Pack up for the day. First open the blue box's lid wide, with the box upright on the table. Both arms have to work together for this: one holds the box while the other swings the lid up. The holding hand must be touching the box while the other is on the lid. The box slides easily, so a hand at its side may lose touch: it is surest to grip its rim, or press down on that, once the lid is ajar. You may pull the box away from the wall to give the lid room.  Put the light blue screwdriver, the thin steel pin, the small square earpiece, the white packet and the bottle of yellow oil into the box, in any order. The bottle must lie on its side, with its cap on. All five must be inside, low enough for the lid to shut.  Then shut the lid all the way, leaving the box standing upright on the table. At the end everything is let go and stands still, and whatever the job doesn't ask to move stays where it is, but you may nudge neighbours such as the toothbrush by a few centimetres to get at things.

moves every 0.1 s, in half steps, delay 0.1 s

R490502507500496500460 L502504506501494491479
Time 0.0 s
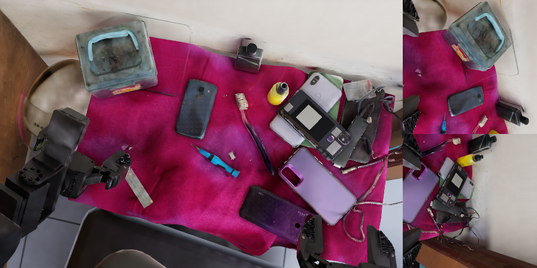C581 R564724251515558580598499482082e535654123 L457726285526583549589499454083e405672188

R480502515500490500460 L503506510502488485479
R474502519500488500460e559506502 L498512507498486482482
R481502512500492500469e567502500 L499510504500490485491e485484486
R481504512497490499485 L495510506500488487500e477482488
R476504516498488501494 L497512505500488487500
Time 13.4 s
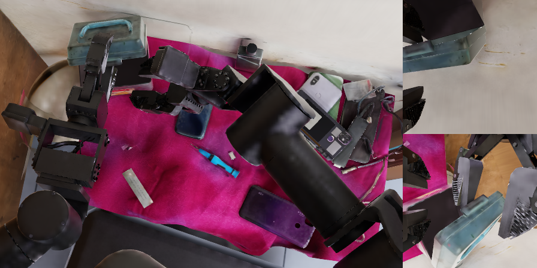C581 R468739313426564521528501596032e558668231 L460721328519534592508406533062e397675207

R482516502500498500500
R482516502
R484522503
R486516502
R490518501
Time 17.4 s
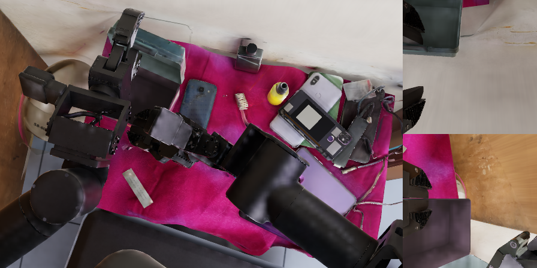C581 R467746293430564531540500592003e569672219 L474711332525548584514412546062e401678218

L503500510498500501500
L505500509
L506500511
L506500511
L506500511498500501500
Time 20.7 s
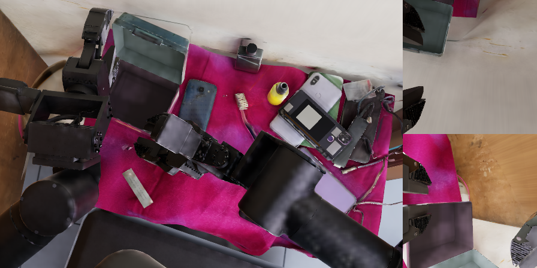C581 R473738287433568532544502590016e576670215 L462704329514555582502417556062e402679213

R506496486497506497523 L487496500499494498500
R507502481496510495523 L484494501499492498500
R507504475496510493518 L481494500497492499500
R508504472494510494507 L482494502497492497500
R509502474494512494500 L482494504497492497500
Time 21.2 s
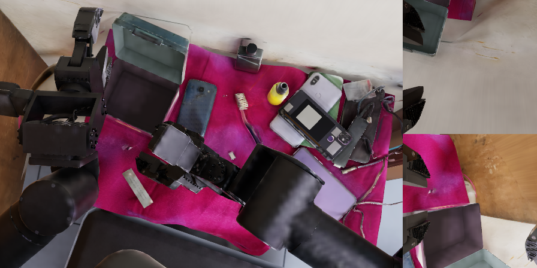C581 R475738282439572534550502586037e577672212 L459704329510557582497418557062e404679213

R505500484497508497500 L488494502
R497504484497508497500 L486492502499494498500
R497510484496512493500 L482494504497492499500
R490512476494512494500 L480492504497492497500
R491510478494512494500 L478492505497492497500
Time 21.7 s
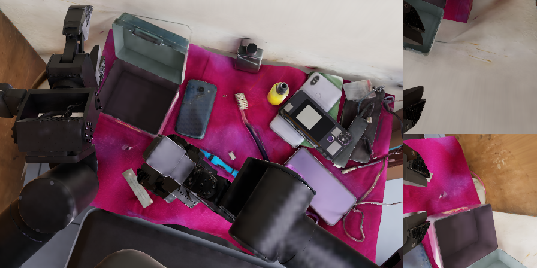C581 R476741276447577536558503581037e574675208 L455703329506559581493420559062e405680213

R494510481494510495500 L482494502497492497500
R492510482494510495500 L482492504497492499500
R494512481496512493500 L480492504497492499500
R490512476494512494500 L478492505497490497500
R492514475494512494500 L480492502497490497500
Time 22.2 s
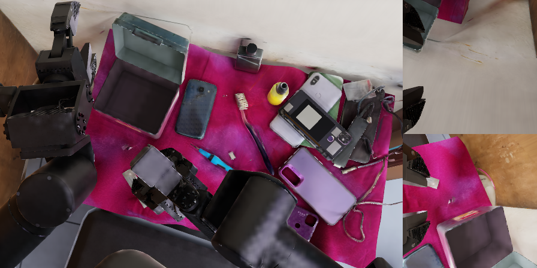C581 R475744271455582536566503575037e567679204 L450702329502562579487422561062e406680214

R492512482494512494500 L482492504499492498500
R494514481494512494500 L484494503499494498500
R495512483494510494500 L484496501497494499500
R496512480494510495500 L484494503497494499500
R496510487496510495500e484504495 L486494502499494498500
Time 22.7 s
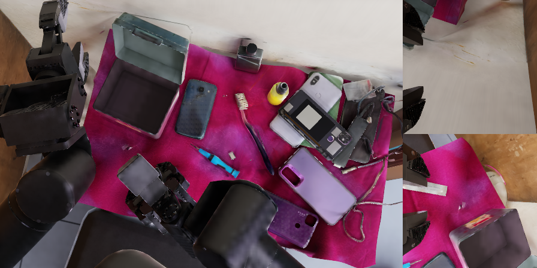C581 R473747265463586536573503568037e558683199 L446701330498564577482424562062e408681215

R498512486496508495500e490502501 L488494502499494498500
R499510492496506495500 L490496501
R497508490497506497500 L490496503499496498500
R498504492497506499500 L492498501
R500504494499506496500 L492496501497496499500e492498515
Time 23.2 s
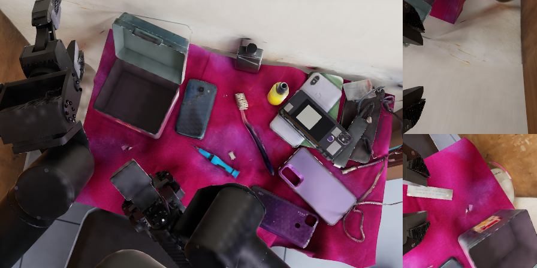C581 R472750262468588535577502564037e554684198 L444701330496564576479425562062e408681216

R500506494499506496500e502498512 L492496501e492498515
R498506492497504497500e507496517 L493494504500498500500
R506508500498504494500 L492498501
R501506497 L490498503500496500500
R498504492497504499500 L492498501
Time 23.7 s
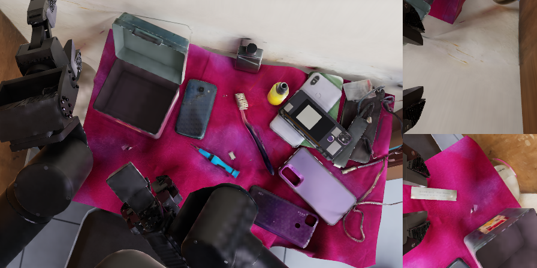C581 R472751260472590534579501561037e553684198 L443700330495565575476426563062e408681218

R500506494 L494498500500496500500
R498504494499504498500e504496513 L492498501
R499504496499506496500e507496517 L492498502497496499500e495498510
R504508499498504494500 L492498501
R501506497499504496500 L492496502
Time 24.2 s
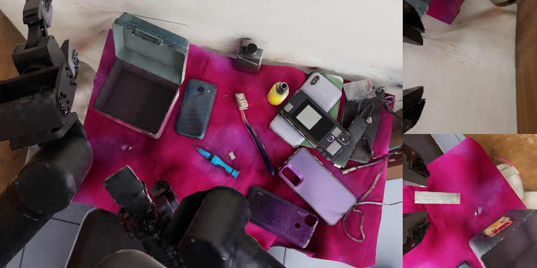C581 R472752258475591534582501558037e553684199 L441700330493566574474427563062e408681219

R498504494 L494498500500498500500
R498504494497504499500e502498508 L494498500
Re504498511 L496498499
R506502506
R503500503
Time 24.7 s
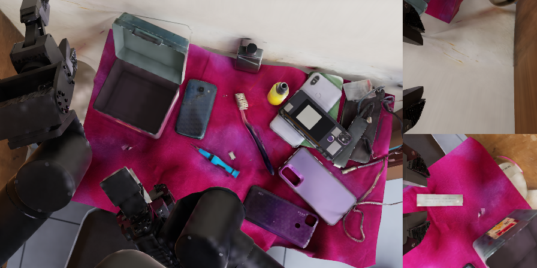C581 R471753257477592533583501556037e552684200 L440700330492566574474427563062e408681219

R503500503
hold
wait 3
R493516513
R486528521
R485526519
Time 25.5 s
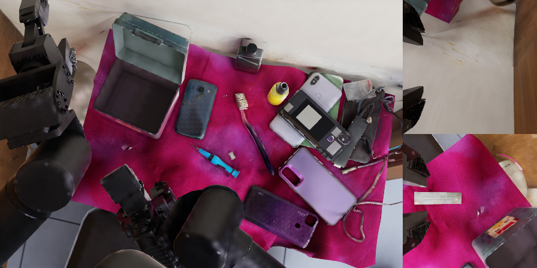C581 R471755258477592533583501556037e552684201 L440700330492566574473427563062e408681219

R487522512
R489520512502498499500
R489516512e499494523
R492510507e502494520
R496510508
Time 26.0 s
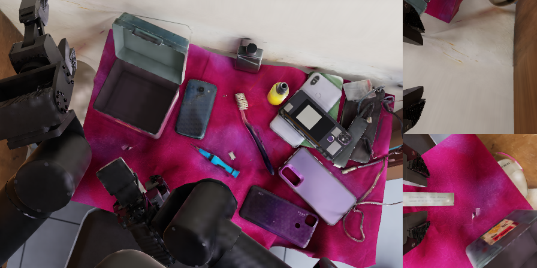C581 R468760262477591533583500556037e550683205 L440700330492566574473427563062e408681219

R495512504
R494510502
R495510504
R495512504
R497510503
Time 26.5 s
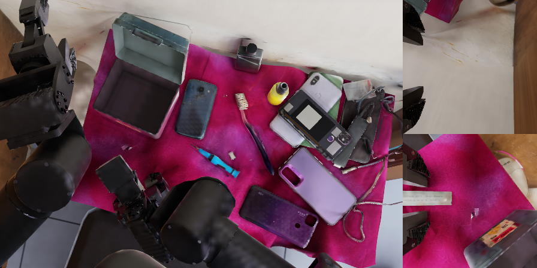C581 R467763263477591534583500556038e550682207 L440700330492566574473427563062e408681219

R501510497e506496511
R505510494e505496509
R506508494
R506508494
R506508494
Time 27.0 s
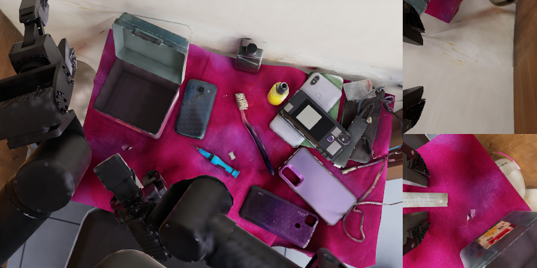C581 R466763264476591534583500556038e550682209 L440700330492566574473427563062e408681219

R506508494
R506508494
R506508494
R506508494
R506508494
R506508494
R506508494
R506508494
R508504493
R508498493
R506498494499500498462
R501500497500500500462
R502502499500500500471
R506504500499500498482
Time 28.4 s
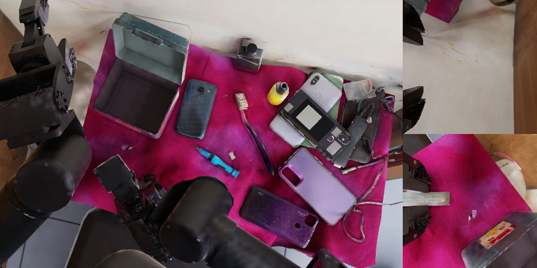C581 R466762263477591534583500556019e550682209 L440700330492566574473427563062e408681219

R506504500499500498482
R506504500499500498482
R506486498
R507468496
R497452497
R493450498
R494468500
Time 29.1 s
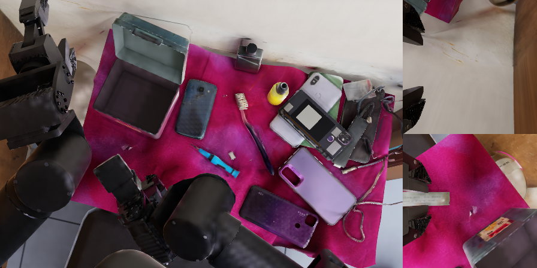C581 R468757262478592533583499556019e551682208 L440700330492566574473427563062e408681219

R494486500e506498506
R495496497e506498506
R496496501
R496496499
R496496499
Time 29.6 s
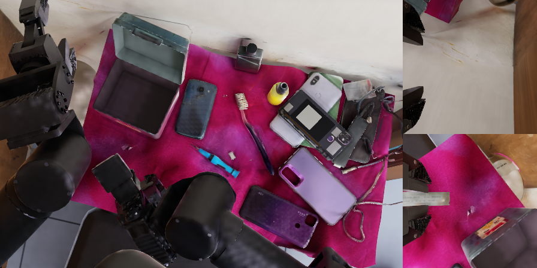C581 R468754262478592533583500556019e551681209 L440700330492566574473427563062e408681219

R496496499
R496496499
R496498499
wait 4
R497482524504500505490
R497464549507502508490
R502444579510504512490
R501436590511502515490
R501446588512502513490
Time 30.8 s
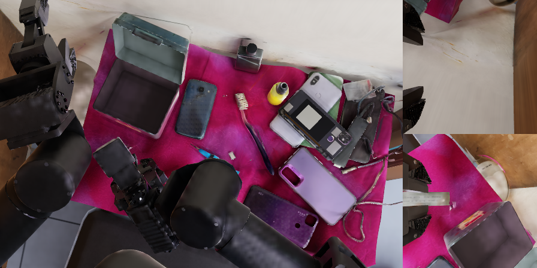C581 R466746272471588537583503556019e553680213 L440700330492566574473427563062e408681219

R504462578512504511490
R501472571510502512490
R505480574509502510490e520476536
R506488578509504510490e516476537
R506492578509502510490
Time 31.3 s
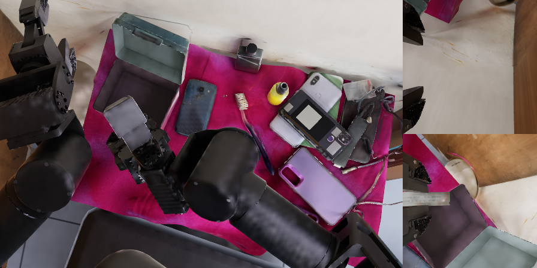C581 R465737291462580546583508555019e556675221 L440700330492566574473427563062e408681219

R505500576509502510490
R505502576510502512490
R501504571508502512490
R503528556506502506490
R503548535503502503490
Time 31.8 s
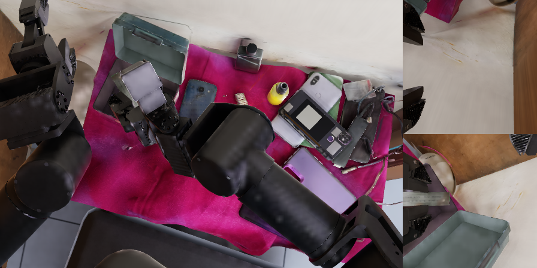C581 R464736310454571553583513555019e557672226 L440700330492566574473427563062e408681219

R504546513
R506540505
R501536502
R501536497
R503530497
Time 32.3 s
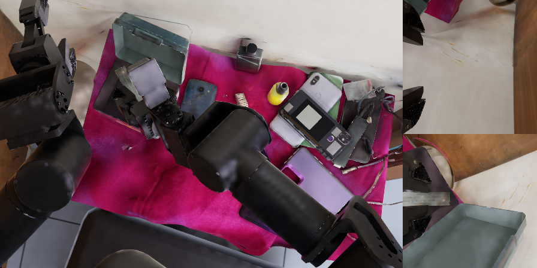C581 R464746313454571554583513554019e554672227 L440700330492566574473427563062e408681219

R502520499
R502518499e502494508
R500516500e502494508
R505518503
R504518501
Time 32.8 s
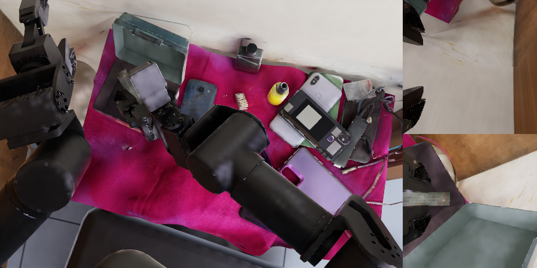C581 R464750313454571553583513554019e552672228 L440700330492566574473427563062e408681219

R502516499
R501512497500500500514
R499506498500500500508
R500502500500500500506
hold
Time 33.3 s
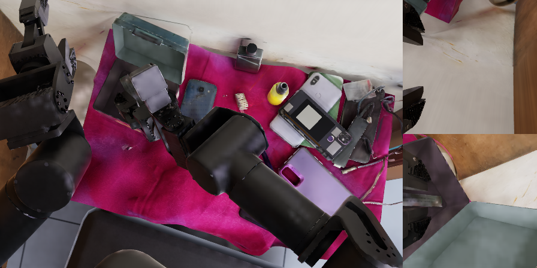C581 R464753313454571554583513554026e552672228 L440700330492566574473427563062e408681219

hold
hold
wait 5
R512476486
R524450471
R544432455499496498506
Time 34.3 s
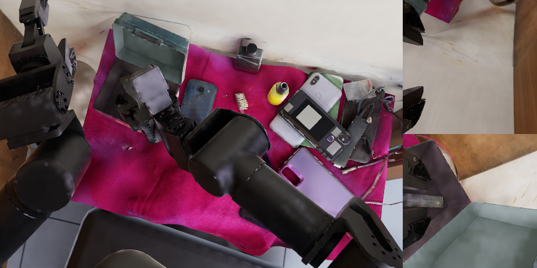C581 R466750311454571553583513554026e555672227 L440700330492566574473427563062e408681219

R550422444499494496506
R556448451497488490505
R554474458496484487500
R561492460493484483500
R536496474494490489500
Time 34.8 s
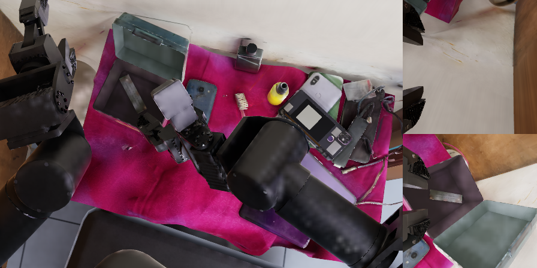C581 R480740299456577546579509560031e572668223 L440700330492566574473427563062e408681219

R536498476495488491500
R549506462491484486500
R566508458492484482500
R536500476497490490500e520490496
R538508473495490491500
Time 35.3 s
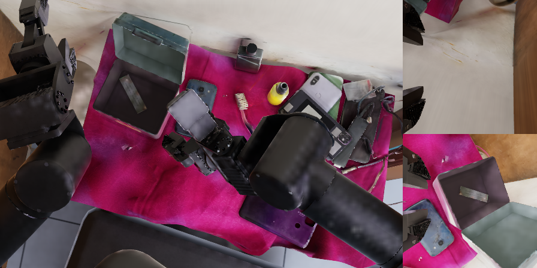C581 R491741290460584537572505569031e580663224 L440700330492566574473427563062e408681219

R547518462491486486500
R565522459492484482500
R538512475494490489500
R538516475494490489500
R541522470494488489500
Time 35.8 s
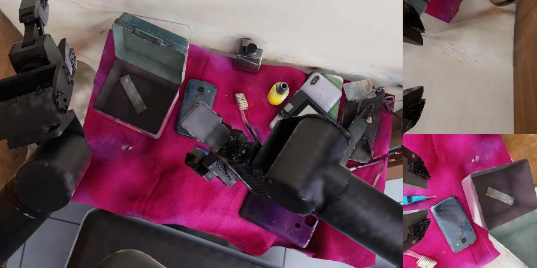C581 R501744283465590527565502576031e584660224 L440700330492566574473427563062e408681219

R547526468494488487500
R536520474494490489500
R524510484496494493500e506500494
R521510487498496494500e506500492
R517510486497496497500
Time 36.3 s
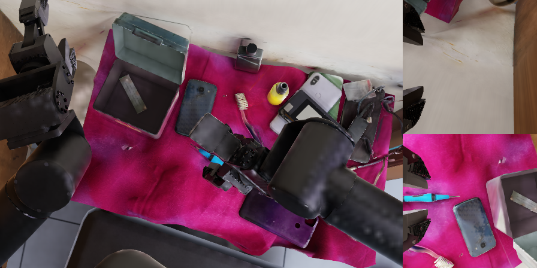C581 R509749277470593521559501581031e587657224 L440700330492566574473427563062e408681219

R519510486497496497500
R518506492499496496500
R516506491
R514506491499496496500
R514506491498496494500
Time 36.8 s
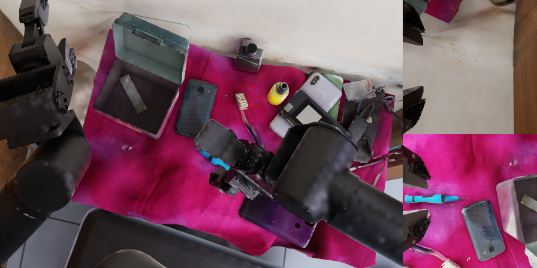C581 R512751274472594518556501583031e588657223 L440700330492566574473427563062e408681219

R513506494
R506502498
R504500499
R504500499
hold
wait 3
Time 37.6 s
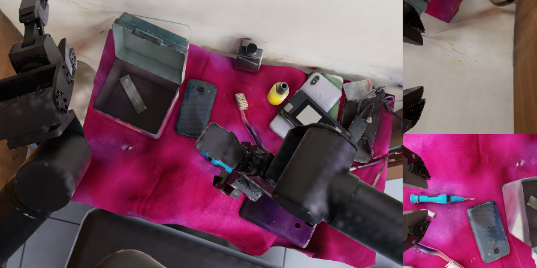C581 R514752273474595517555500583031e588656223 L440700330492566574473427563062e408681219

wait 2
R490516507
R480532515
R475538512
R480538509497500499500
R487534504
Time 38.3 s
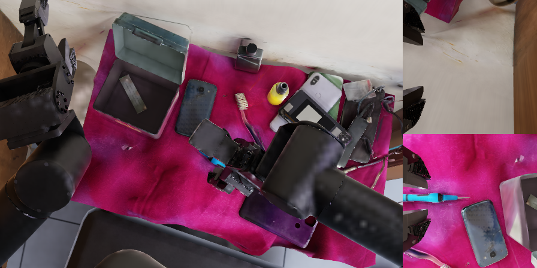C581 R511757276474595518555500583031e584658225 L440700330492566574473427563062e408681219

R489528504
R496518499497500499469
R496506499498500501469
R497502499500500500477
R499502498500500500486
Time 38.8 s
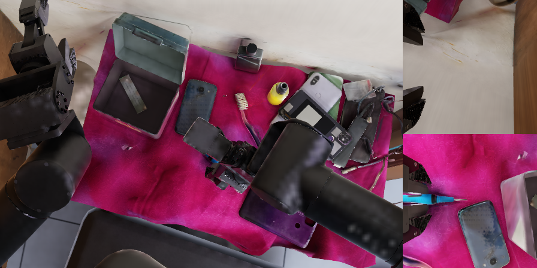C581 R509762277474595517555500584015e581660227 L440700330492566574473427563062e408681219

R499502498500500500486
R499502498500500500486
R501482497
R501464497
R501452504
R500452506
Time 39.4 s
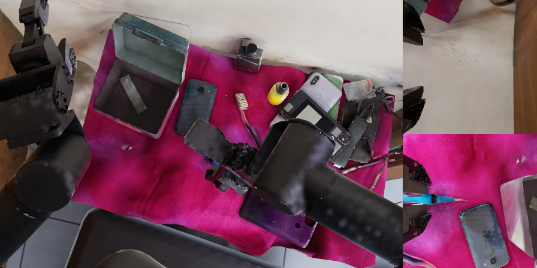C581 R509758275475595516555501583015e582659226 L440700330492566574473427563062e408681219

R502470506
R500488506
R501498504
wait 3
R483480518505500503490
R463460535510498505490
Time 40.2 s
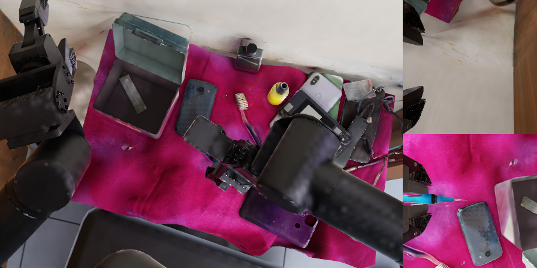C581 R509753276474595517555500583015e583658227 L440700330492566574473427563062e408681219

R437440553518496509490
R431432562520498510490
R434444557518498509490
R440458550515498508490
R446468548515498508490
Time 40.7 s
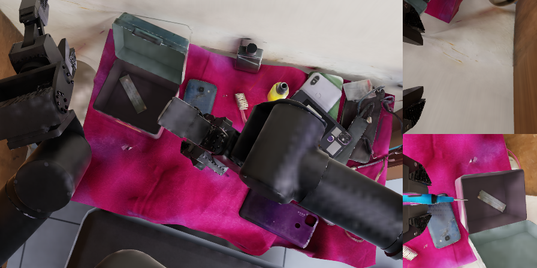C581 R495740289468590529554492584015e578657231 L440700330492566574473427563062e408681219

R468480531510500505490
R466488532510500505490
R454492542513498507490
R441490546513498508490
R467496527508500504490e476512503
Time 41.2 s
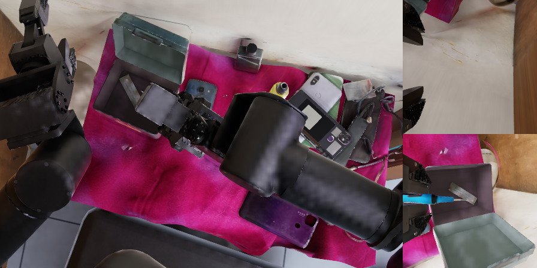C581 R485735299463584539554485583015e573658235 L440700330492566574473427563062e408681219

R465500528510500505490e475514500
R453504538513498507490
R440502542513496508490
R458530532510498505490
R477552520505500503490
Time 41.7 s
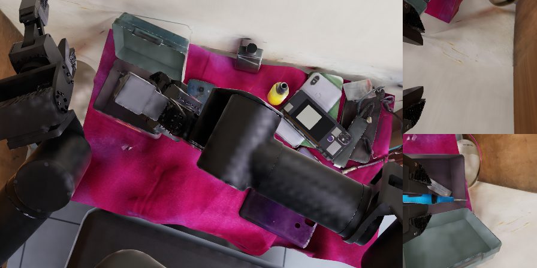C581 R473735310458577548554479582015e565660236 L440700330492566574473427563062e408681219

R490550501
R496540499
R496534499
R498536494
R496528495
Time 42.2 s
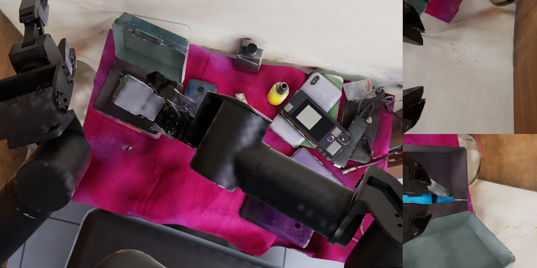C581 R472746311457576549554478581015e560663236 L440700330492566574473427563062e408681219

R495520497
R497518497
R497516497
R497516497
R495516497
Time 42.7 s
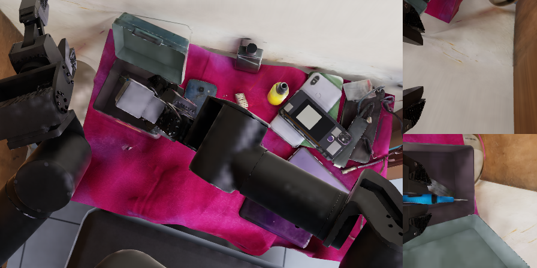C581 R472750311457576549554478581015e559664235 L440700330492566574473427563062e408681219

R495516497
R495510497
R497504497501500502514
R495500497501500502508e499508492
R497500497500500500507
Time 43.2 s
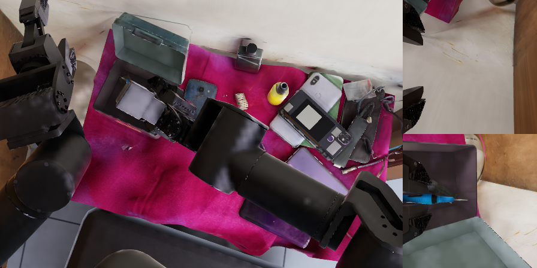C581 R471753311457576549554478581018e558665234 L440700330492566574473427563062e408681219

R497500497
hold
hold
hold
hold
hold
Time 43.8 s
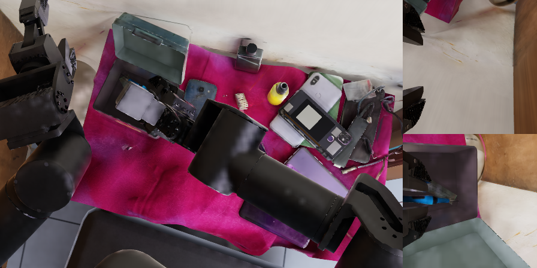C581 R471753311457576549554478581022e558666234 L440700330492566574473427563062e408681219

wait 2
R514472485
R526444471
R547428462496504499500
R555426453491508497500
R562452457482516491500
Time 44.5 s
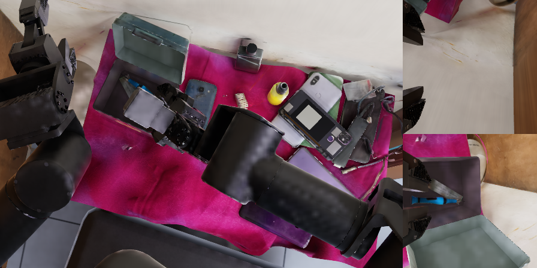C581 R478743304459579547556481581022e566665232 L440700330492566574473427563062e408681219

R559478462478522490500
R538494480486514494500
R540500479483514493500
R557504467476522489500
R538502482485516492500
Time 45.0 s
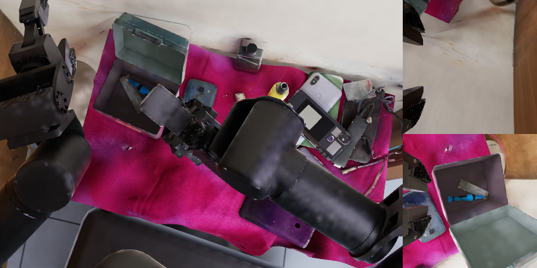C581 R491739295473589537566489574022e569665229 L440700330492566574473427563062e408681219

R538506482483516493500
R552512467476520491500
R541510479483516493500e499498504
R541518479483516493500e504492507
R559526475479520488500
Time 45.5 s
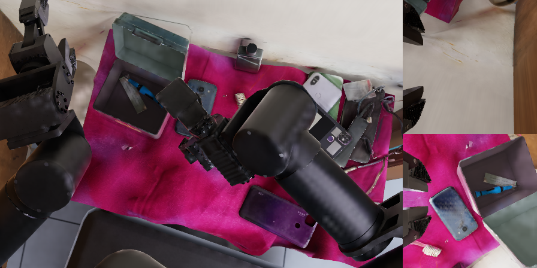C581 R501741288483595525575496566022e566668228 L440700330492566574473427563062e408681219

R548522479482518491500
R535524477483516493500
R539526477483516493500e511486513
R540530475483514493500e522478516
R543522491489510491500
